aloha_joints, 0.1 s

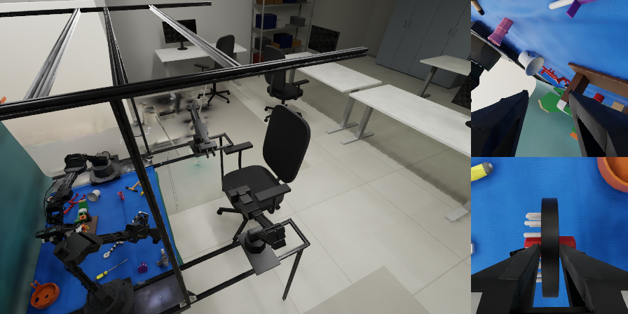R joints -13 47 -49 4 61 -9, 140 180 155, 6 50 -87, 99 -10 1, 14. L joints -53 0 47 76 50 15, -157 147 126, 29 -79 -54, 62 59 -52, 30. Camera -346 1033 1182, -32 -70 -63, -91 42 0
[-0.931, -0.006, 0.823, 1.329, 0.870, 0.255, 0.46, -0.225, 0.822, -0.852, 0.064, 1.059, -0.161, 0.21]

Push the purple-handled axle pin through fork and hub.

[-0.938, -0.011, 0.874, 1.330, 0.799, 0.396, 0.45, -0.225, 0.822, -0.853, 0.064, 1.059, -0.161, 0.00]
